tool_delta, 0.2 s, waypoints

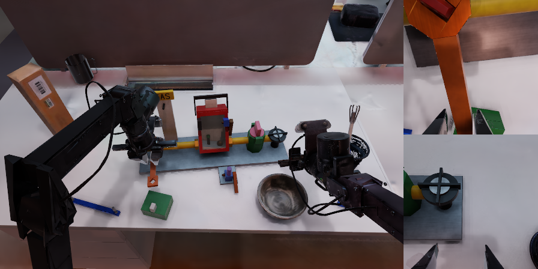R 254 589 415, -1 59 81, 100 -6 6, 35. L -164 615 406, 6 100 1, 100 -6 1, 15. Camera 707, -3 77 63, 100 4 0

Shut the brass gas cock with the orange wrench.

R535447523512524500501 L504469500507500532486
